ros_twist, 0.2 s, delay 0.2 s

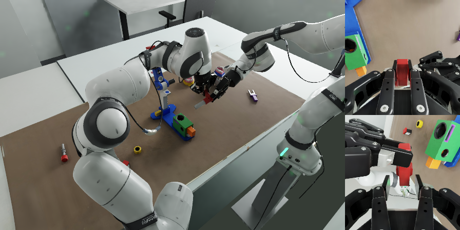R 332 -89 220, -8 93 -37, 27 -34 -90, 43. L 374 -80 231, 3 -31 -95, -17 -94 30, 21. Camera -175 522 868, 57 -42 -70, -59 -81 0

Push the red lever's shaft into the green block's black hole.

right_twist: {linear: {x: -0.001, y: 0.002, z: -0.001}, angular: {x: 0.00, y: 0.00, z: 0.00}}
right_gripper: {position: 0.043}
left_twist: {linear: {x: 0.000, y: 0.000, z: 0.000}, angular: {x: 0.00, y: 0.00, z: 0.00}}
left_gripper: {position: 0.000}
